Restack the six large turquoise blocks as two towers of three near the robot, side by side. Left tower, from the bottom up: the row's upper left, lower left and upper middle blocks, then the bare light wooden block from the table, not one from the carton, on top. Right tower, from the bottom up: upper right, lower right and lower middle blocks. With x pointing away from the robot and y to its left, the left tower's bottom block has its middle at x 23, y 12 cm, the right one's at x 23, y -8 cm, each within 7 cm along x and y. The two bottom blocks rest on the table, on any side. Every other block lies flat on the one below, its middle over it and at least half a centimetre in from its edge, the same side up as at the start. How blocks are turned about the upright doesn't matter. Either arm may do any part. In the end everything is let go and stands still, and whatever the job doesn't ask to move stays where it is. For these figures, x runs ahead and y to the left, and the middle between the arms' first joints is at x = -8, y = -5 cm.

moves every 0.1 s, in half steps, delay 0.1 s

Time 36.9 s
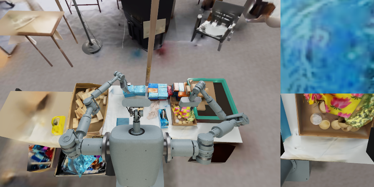C561 R592809384500600497600500503088e656767340 L460842454526597505517500402075e389763379

L487440434
L484442416
L486442408
L482442407
L490468450
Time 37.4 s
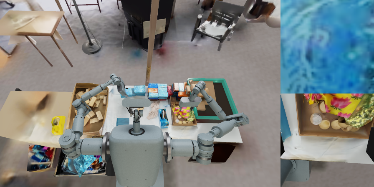C561 R592809384500600497600500503088e656767340 L457825432526597505517500402075e371764376

L499492490
hold
hold
L499504492e496504498
L496518467500504502500e487516488
L493532437500508504500e474530477
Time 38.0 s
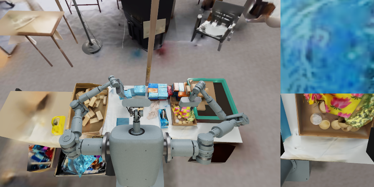C561 R592809384500600497600500503088e656767340 L456826428525597505516501401075e365766373

L491542406500508504500e464540466
L487546384500510502500e455546455
L485544365500512502500e452548448
L485538351498512500500e452548444
L485528353498512498500e452542442
